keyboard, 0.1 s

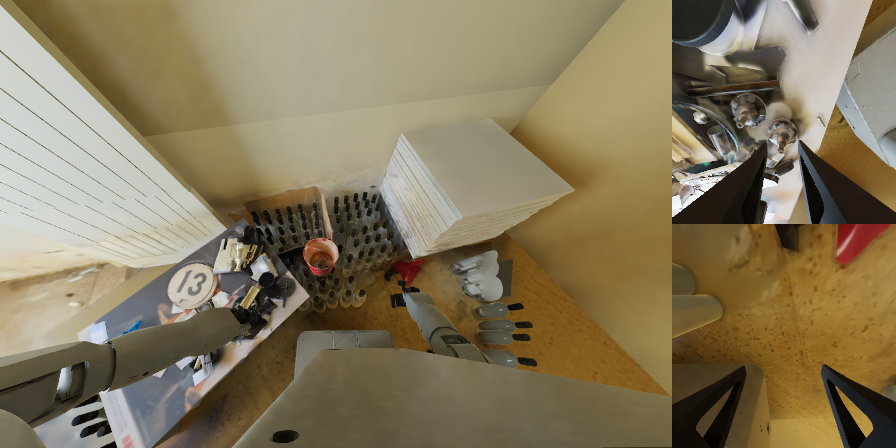R 380 1155 164, -1 100 0, 100 1 1, 89. L -336 961 50, -1 100 0, 77 1 -64, 35. Base. Camera 1003, 1 86 51, 100 -1 0

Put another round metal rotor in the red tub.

R> x1 L> s1 x35
